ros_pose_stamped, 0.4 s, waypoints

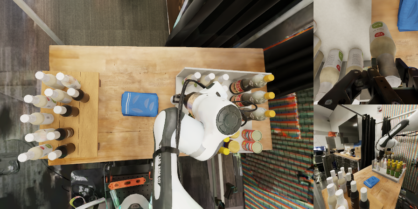R 543 -204 214, 27 1 -96, 7 100 3, 29. Camera 452 7 912, 8 -14 -99, -2 -99 14
pose: {position: {x: 0.5429, y: -0.2044, z: 0.2144}, orientation: {x: 0.035, y: 0.990, z: 0.011, w: 0.135}}
gripper: {position: 0.0293}

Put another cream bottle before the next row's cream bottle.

pose: {position: {x: 0.5695, y: -0.2858, z: 0.2194}, orientation: {x: 0.028, y: 0.991, z: -0.002, w: 0.129}}
gripper: {position: 0.0001}
